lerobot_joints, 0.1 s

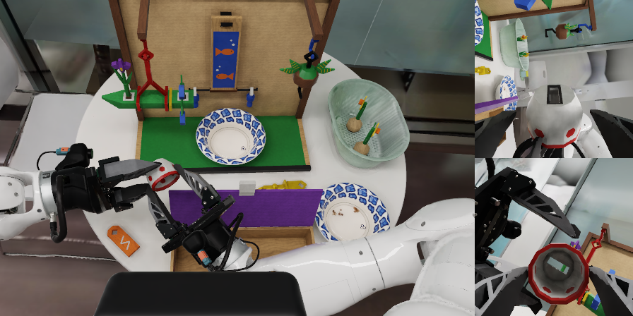R joints -34 -51 -26 -122 9 2 -71, 333 65 253, 74 59 33, 40 -78 48, 51. L joints 8 -11 29 -110 -136 25 -39, 342 80 254, 27 -96 -5, -9 -7 99, 70. Camera 3 -3 847, 53 -8 -84, -6 -100 6
{"right_j1.pos": -34.0, "right_j2.pos": -50.6, "right_j3.pos": -25.9, "right_j4.pos": -121.6, "right_j5.pos": 9.4, "right_j6.pos": 1.5, "right_j7.pos": -70.5, "right_grip.pos": 73, "left_j1.pos": 8.5, "left_j2.pos": -11.5, "left_j3.pos": 28.7, "left_j4.pos": -109.8, "left_j5.pos": -135.7, "left_j6.pos": 25.4, "left_j7.pos": -38.6, "left_grip.pos": 100}

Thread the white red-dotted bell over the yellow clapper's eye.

{"right_j1.pos": -34.0, "right_j2.pos": -50.6, "right_j3.pos": -25.9, "right_j4.pos": -121.6, "right_j5.pos": 9.4, "right_j6.pos": 1.5, "right_j7.pos": -70.5, "right_grip.pos": 13, "left_j1.pos": 8.5, "left_j2.pos": -12.7, "left_j3.pos": 28.5, "left_j4.pos": -110.0, "left_j5.pos": -136.5, "left_j6.pos": 24.5, "left_j7.pos": -37.9, "left_grip.pos": 100}
